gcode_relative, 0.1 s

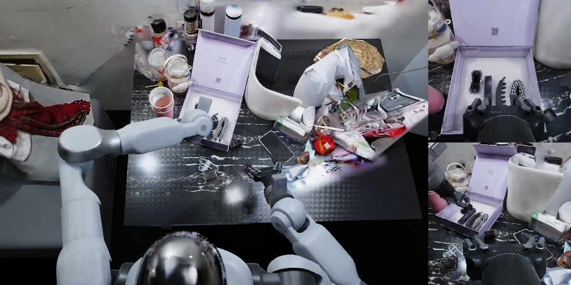R 425 -213 173, 81 16 -57, 19 -98 -1, 80. L 606 -40 87, 47 -15 -87, -29 -96 1, 38. Camera 3 -36 1371, 37 -2 -93, 0 -100 2

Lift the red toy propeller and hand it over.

T1 G91 G1 X1.3 Y-1.6 Z-4.4 A-1.4 B0.3 C3.6 S75.7
T2 G91 G1 X-6.8 Y6.9 Z0.3 A-0.4 B0.0 C-2.5 S37.5
